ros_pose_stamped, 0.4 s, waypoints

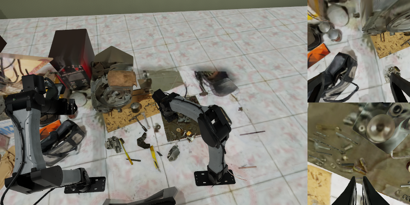R 344 -125 57, 26 -9 -96, -86 -48 -18, 12. L 276 369 299, 46 -1 -89, -3 -100 0, 98. Camera -151 -30 929, 57 -1 -82, -5 -100 -2
right_pose: {position: {x: 0.3444, y: -0.1251, z: 0.0570}, orientation: {x: -0.851, y: 0.507, z: -0.135, w: 0.027}}
right_gripper: {position: 0.0124}
left_pose: {position: {x: 0.2755, y: 0.3692, z: 0.2989}, orientation: {x: 0.971, y: -0.014, z: 0.237, w: 0.004}}
left_gripper: {position: 0.0982}

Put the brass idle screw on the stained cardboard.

right_pose: {position: {x: 0.4030, y: -0.0212, z: 0.0591}, orientation: {x: -0.786, y: 0.538, z: -0.209, w: 0.224}}
right_gripper: {position: 0.0000}
left_pose: {position: {x: 0.2754, y: 0.3692, z: 0.2989}, orientation: {x: 0.971, y: -0.014, z: 0.237, w: 0.004}}
